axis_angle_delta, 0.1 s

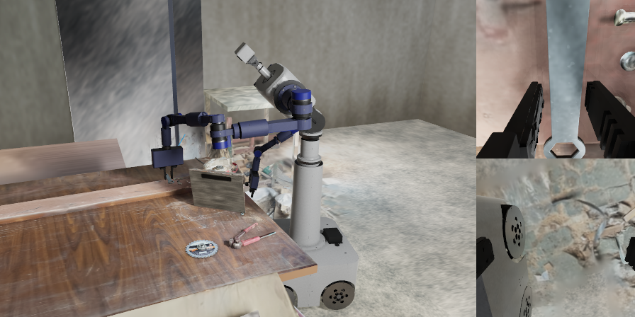R 227 -421 -327, 14 1 -99, -3 -100 -1, 82. L 733 184 65, 0 0 -100, -96 -27 0, 25. Base. Camera 609 2146 867, -11 -93 -34, -99 11 0

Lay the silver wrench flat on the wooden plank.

left position: 0.0 0.1 -0.3; rotation: 0.55 0.67 0.51 0.2; gripper: 0.7
